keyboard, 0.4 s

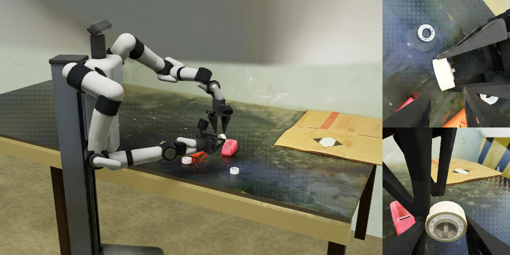R 124 695 1753, 83 -1 56, 56 -2 -83, 41. L 123 662 1774, 3 96 -28, -96 -5 -29, 35. Camera 830, 0 34 94, 100 0 0

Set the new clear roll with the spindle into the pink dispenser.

R> d9 s1 e6 x41 L> d10 f2 s6 i8 q1 j1
